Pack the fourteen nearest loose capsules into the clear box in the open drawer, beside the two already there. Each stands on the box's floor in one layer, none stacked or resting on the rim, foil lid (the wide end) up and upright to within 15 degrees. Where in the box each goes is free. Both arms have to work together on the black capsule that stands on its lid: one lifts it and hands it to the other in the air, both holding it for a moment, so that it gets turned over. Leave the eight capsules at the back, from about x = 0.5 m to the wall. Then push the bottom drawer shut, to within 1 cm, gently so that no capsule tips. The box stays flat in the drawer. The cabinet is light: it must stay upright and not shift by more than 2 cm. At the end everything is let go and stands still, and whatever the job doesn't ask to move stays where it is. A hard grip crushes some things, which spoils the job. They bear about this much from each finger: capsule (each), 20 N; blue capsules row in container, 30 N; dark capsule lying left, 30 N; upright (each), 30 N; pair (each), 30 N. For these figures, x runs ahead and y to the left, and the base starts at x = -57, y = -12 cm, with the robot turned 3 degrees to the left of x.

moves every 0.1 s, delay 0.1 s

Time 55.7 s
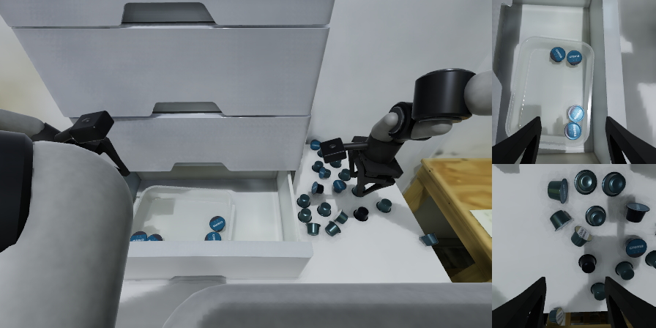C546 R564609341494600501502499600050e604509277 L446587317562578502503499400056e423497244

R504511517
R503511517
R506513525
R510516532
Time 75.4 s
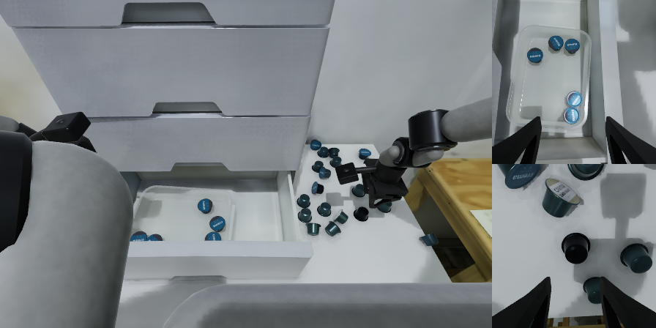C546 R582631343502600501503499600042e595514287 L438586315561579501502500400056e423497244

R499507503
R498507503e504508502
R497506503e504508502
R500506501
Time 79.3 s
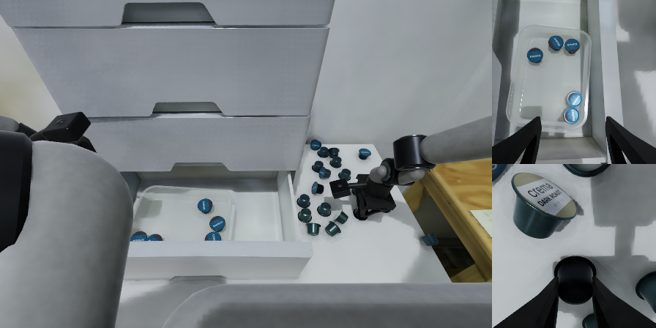C546 R581646344501600500502499600027e595525293 L438586315561579501502500400056e423497244

R499499499500500500495
R500499499500500500508
hold
R501495500500500501500 L503499500500500499500
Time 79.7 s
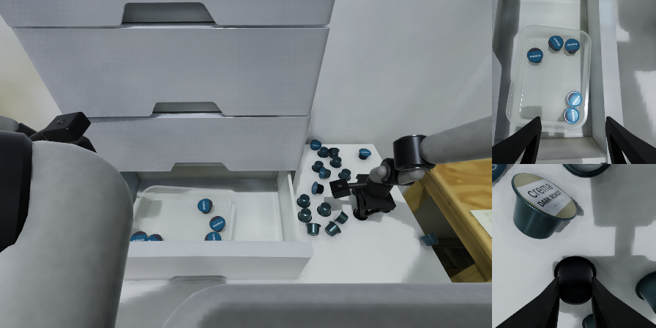C546 R581646344501600500502499600026e595525292 L438586315561579501502500400056e423497244

R500492500500500502500 L507500500500500498500
R499482499500500505500 L518500500500500494500
R499473500500500507500 L526501501500500492500
R499469500501500510500 L537501501500500490500
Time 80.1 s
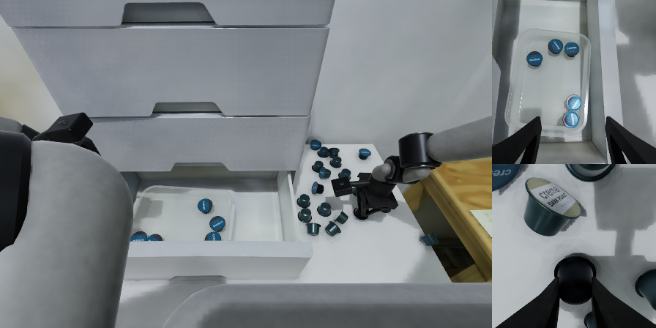C546 R580641344495600500501500600026e597522290 L443587315565576501501500400056e422498244

R497469498501500512500 L540501502500499489500
R497476497500501509500 L531501501500499491500
R494479497500501510500 L530502501500500491500
R488478494500500513500 L535502501500499489500
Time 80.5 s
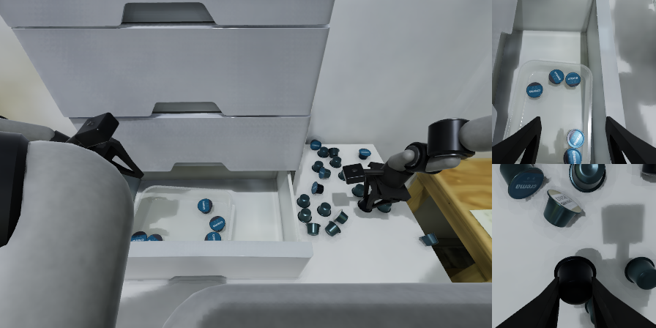C546 R579633343483598500502500600026e601517284 L454587316573569501501500400056e421501245

R491481494500500511500 L534501500500500490500
R492483495501500512500 L533501500499500490500
R486482493501500515500 L535501502500499490500
R489485492500500512500 L534501501500499490500
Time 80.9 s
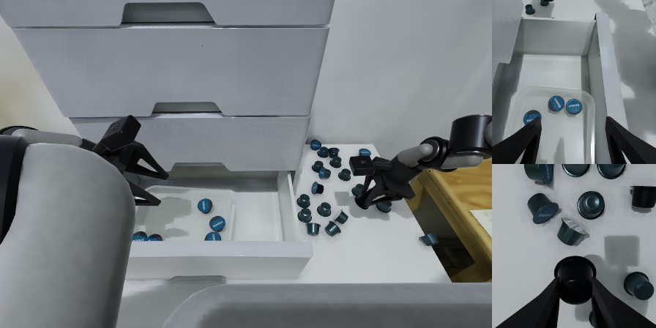C546 R573625340463593501501499600026e605515279 L468589317582557502502500400056e418506247

R490488490499500512500 L533500500500500490500
R486485490500500515500 L535501501499500490500
R489487491500500512500 L534500500499500490500
R491488490500500512500 L534499501500500490500
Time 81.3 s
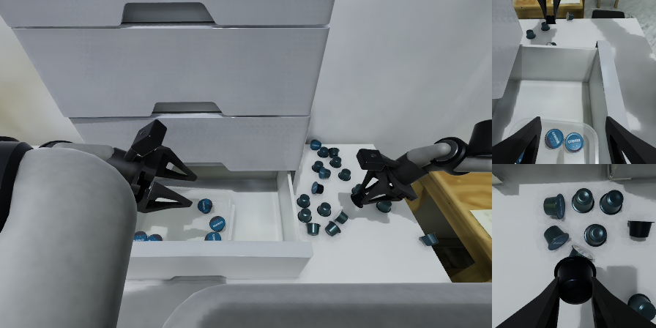C546 R569620337448585501501500600026e608516274 L481590317589546501501500400056e414514249

R486485490500499515500e510505488 L536500501500499490500
R489486491499500513500 L533499500500500490500
R491489490499500512500 L532500500500500490500
R489487489500500514500 L535501502501500490500
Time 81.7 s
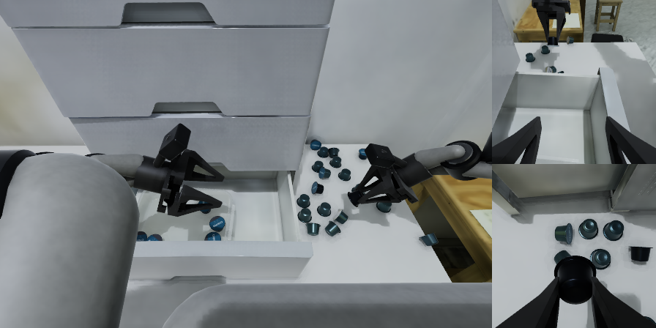C546 R565615334433574500500500600026e611517271 L493591319594535502503500400056e412525252

R489487492500500512500 L533499499500500491500
R491488492500500512500 L534498499500500490500
R489485492500499515500 L536499501501500490500
R490488491500499513500 L532499500500500490500e506527512
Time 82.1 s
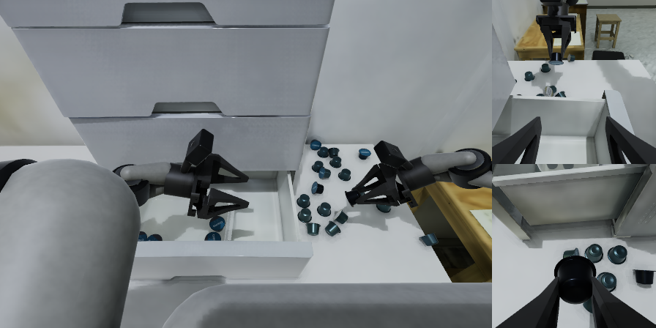C546 R559610331420560500499500600026e613519270 L506592319597522502502500400056e411539255

R492490492500500512500 L531498501500500490500e508523514
R490486492500500514500 L532496508503499492500
R491488493500500512500 L530491508503499491500
R490488491500499514500 L530498501500500492500
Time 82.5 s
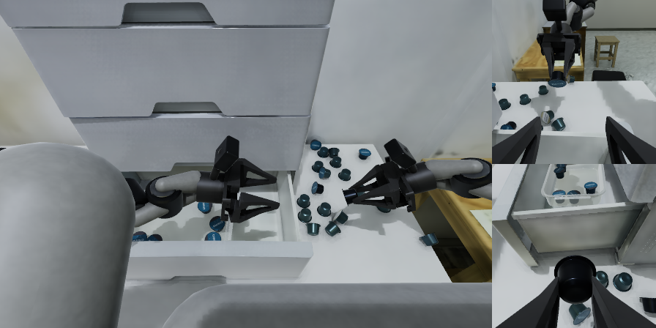C546 R556606328411545499499500600026e614523269 L520590319600509501501501400056e414552260

R488484491500499517500 L531503502499499493500
R492490493499500511500 L523501500499499494500
R492490492499500511500 L520499500500499496500
R490484492501499515500 L519501502500499498500
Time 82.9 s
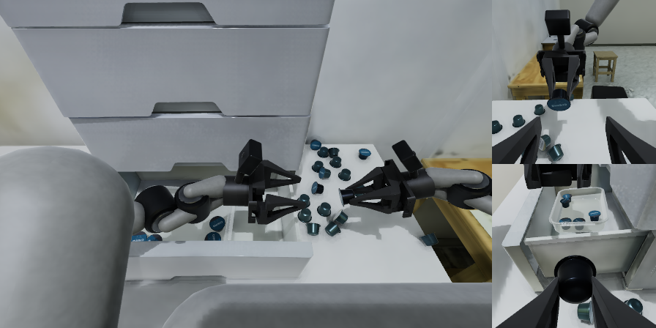C546 R552601325404528499499500600026e615526269 L529592320600502502502501400056e417563263

R492489492500499511500 L516500501
R493492492500500510500 L511499501
R492488494501500511500 L508501501e504500506
R492490493500499511500 L508500500e504499506
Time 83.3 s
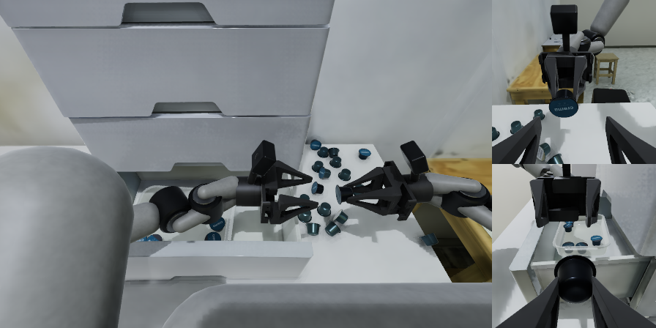C546 R549597323401511499499500600026e616530270 L535592319600500501501499400056e420566265

R494492495500499507500 L504498503
R495493497500500506500 L502497504
R495492497500500507500 L502499503
R495492496500499507500 L502500503
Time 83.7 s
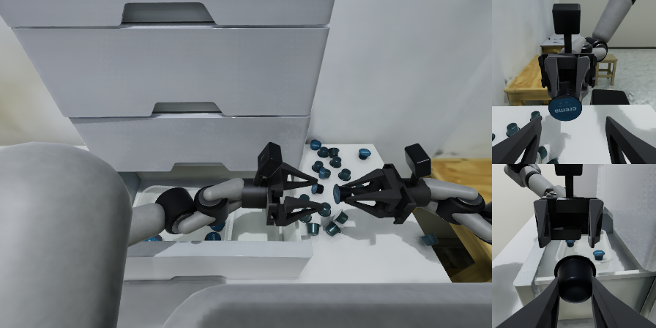C546 R547595321400502499499500600026e616532270 L536592319600500501501500400056e421567266

R494493496501499506500 L502499503
R495493497501499505500 L500500502
R495493497500499505500 L499500502
R496495499500500503500 L499500502
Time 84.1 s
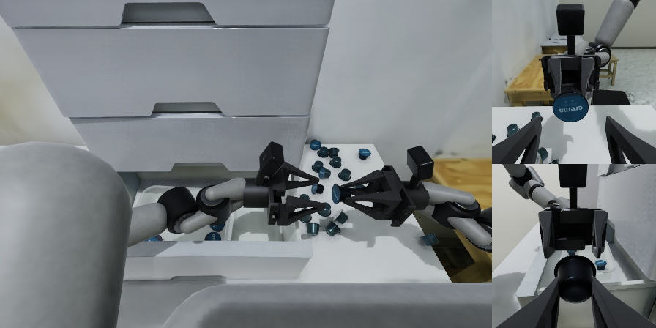C546 R546593320400496498498500600026e616534270 L537592319600500501501500400056e421567266

R497496499 L499500502
R498497499
R498497500
R499497501
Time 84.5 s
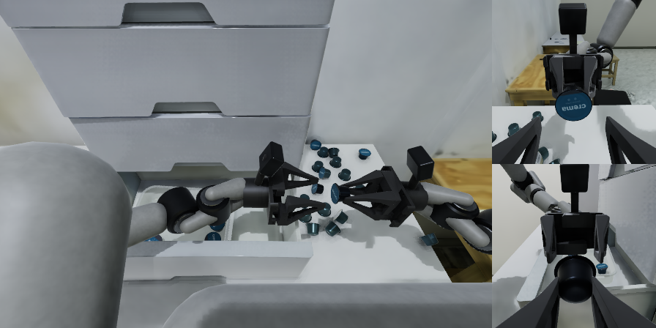C546 R545592320400495498498500600026e616534270 L537592320600500502502500400056e421567266

R499497500
R499498500
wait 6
L503498500
L505499500
L509499499
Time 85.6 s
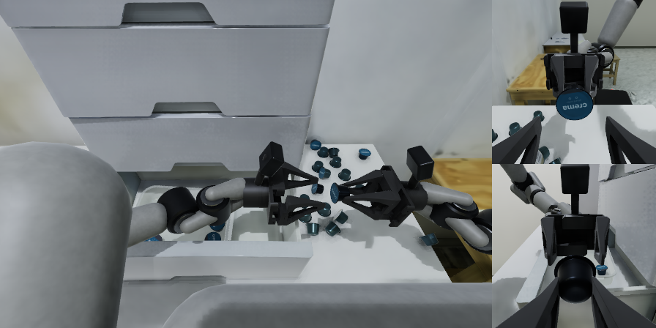C546 R545592320400494498498500600026e616534270 L537592320600501502502500400056e421568266

L511498499
L510498498
L508498499
L508499499
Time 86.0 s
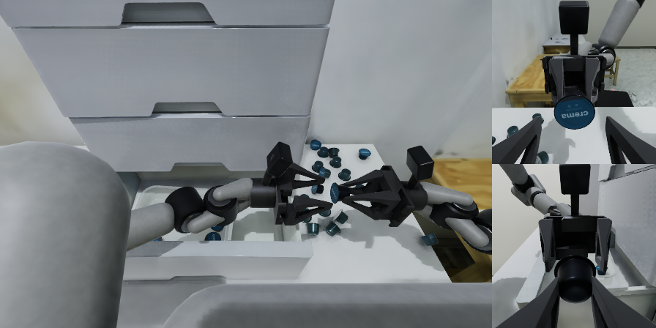C546 R545592320400494498498500600026e616534270 L540592320600500502502500400056e423570267

L509498499
L507497499
L505498499500500499495
L505498500500500500495
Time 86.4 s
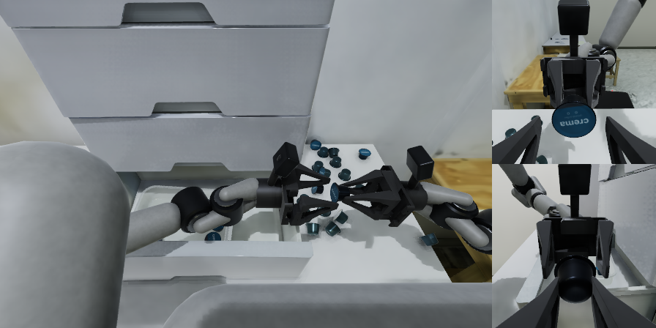C546 R545592320400494498498500600026e616534270 L543592320600500502502500400054e424571268

L504498499500501500495
L503498498500501500495
L502498499500501500495
L502498499500501500495
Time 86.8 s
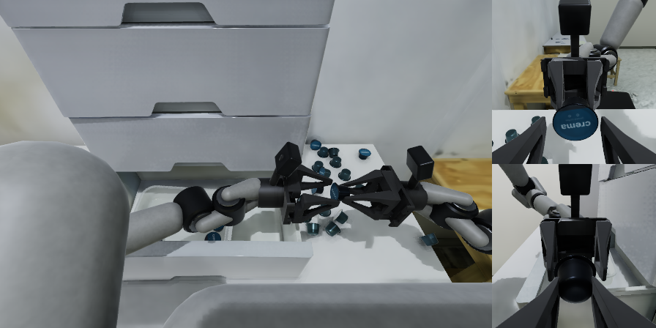C546 R545592320400494498498500600026e616534270 L544592320600500502502500400046e424572268

L501498499500500500495
L501498498500500500495
L502498498500501500495
L501498499500500500495
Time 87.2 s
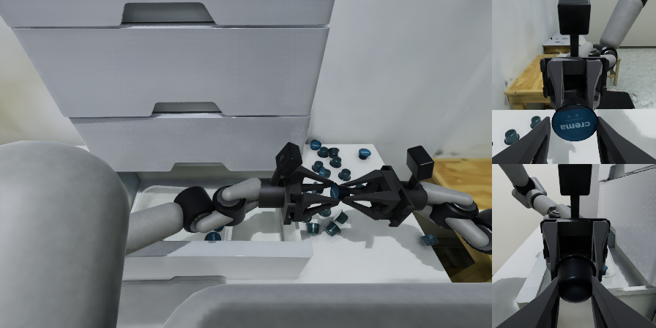C546 R545592320400494498498500600026e616534270 L544593320600501502502500400038e425572268

L501497500500500499495
L501498500500500499495
L501498500500500499495e500495503
L501498500500500500495e500495503
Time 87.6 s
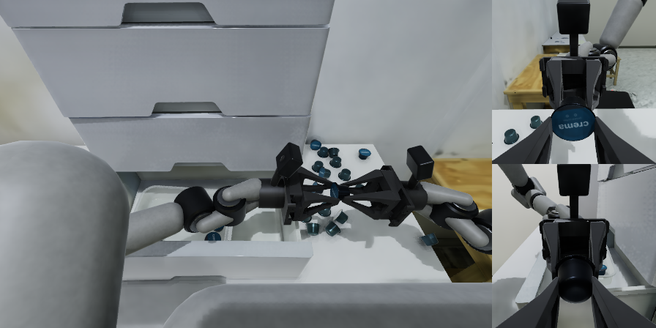C546 R545592320400494499499500600026e616534270 L544593320600501502502500400035e425572269

L500498499500500500508
hold
hold
hold
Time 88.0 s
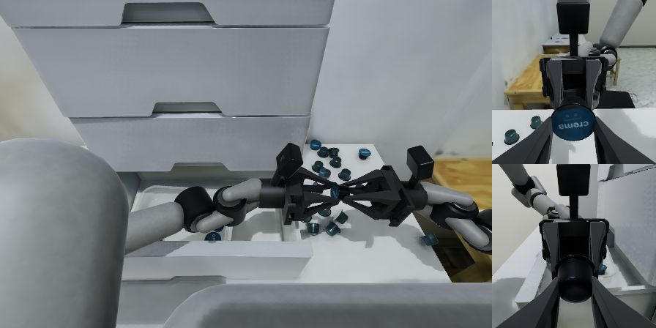C546 R545592320400494499499500600026e616534270 L544593320600501502502500400035e425571269

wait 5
R500498499500499500515
R500498500500499500515
R500499500500500500509
hold
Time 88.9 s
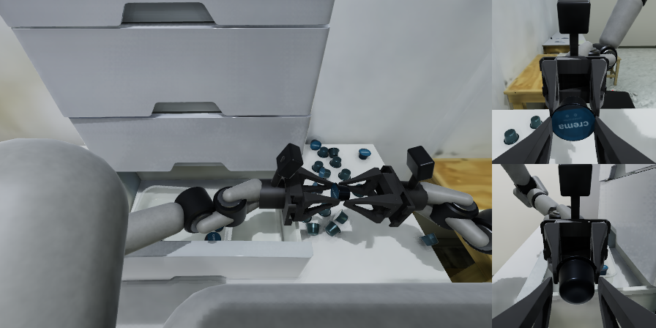C546 R545592320400494498498500600039e616534270 L544593320600501502502500400035e424571269

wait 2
R504499500 L497499501500500501500
R508499500500500498500 L494499501500500503500
R516502502500500494500 L487500501501499506500
R524504503500501491500 L483499501502499509500
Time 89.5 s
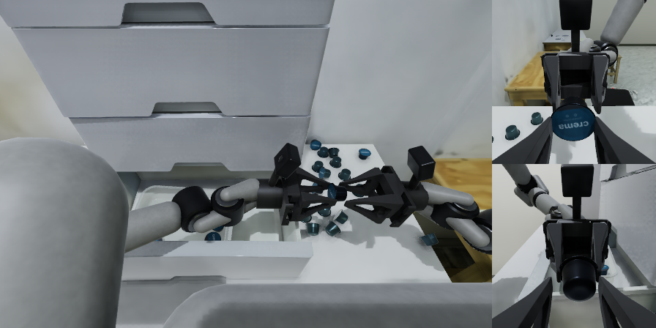C546 R547593319400496497497501600039e617533269 L541593320600504503503500400035e423567269

R531506507501501487500 L477502503503498514500
R533509508501501484500 L474503503504498517500
R530511512500501481500 L473503503504498518500
R527513515500501480500 L473504504504497519500
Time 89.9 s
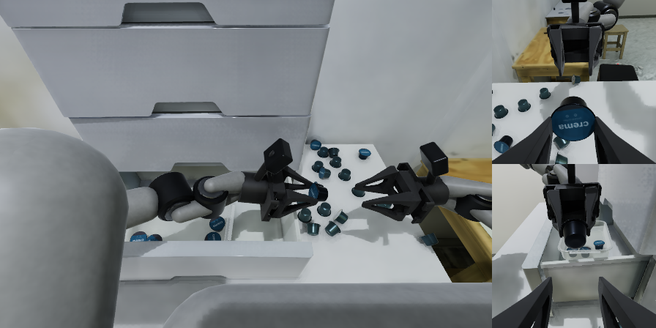C546 R557597322401517497497501600039e617528267 L532595321596526506506504400035e418554267

R526513517501501480500 L473504504504497520500e494455496
R525514516501501480500 L473504504504497520500e496456496
R522514516500501480505 L472502507505497519500
R521514517500501480505 L473500507506498519500
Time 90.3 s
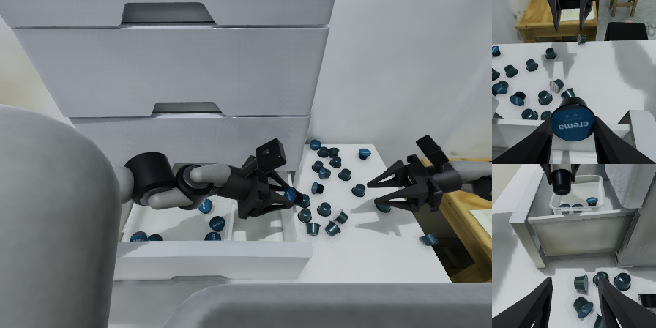C546 R566602328409540498498501600040e616524267 L522598322587548511508508401035e415541265

R523515516500501480500 L474503503504498519500
R523515516500501480500e499493501 L475502503504498519500
R522514515500501480500e499494501 L475502504505498519500e505470496
R521513515501502481500 L475502504505498519500e507471498
